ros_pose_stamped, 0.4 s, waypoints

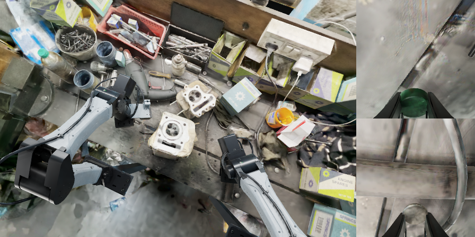R 222 -105 36, -4 -3 -100, -95 -31 5, 19. L 239 318 39, -3 -4 -100, -82 -56 4, 23. Camera 184 74 844, 17 8 -98, 42 -91 0
right_pose: {position: {x: 0.2220, y: -0.1047, z: 0.0361}, orientation: {x: 0.810, y: -0.586, z: -0.009, w: 0.025}}
right_gripper: {position: 0.0188}
left_pose: {position: {x: 0.2390, y: 0.3178, z: 0.0390}, orientation: {x: 0.884, y: -0.467, z: -0.003, w: 0.022}}
left_gripper: {position: 0.0225}

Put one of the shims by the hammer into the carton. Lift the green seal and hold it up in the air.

right_pose: {position: {x: 0.2659, y: -0.1286, z: 0.1161}, orientation: {x: 0.765, y: -0.643, z: -0.003, w: -0.015}}
right_gripper: {position: 0.0051}
left_pose: {position: {x: 0.2532, y: 0.2748, z: 0.0940}, orientation: {x: 0.861, y: -0.483, z: 0.095, w: 0.129}}
left_gripper: {position: 0.0119}
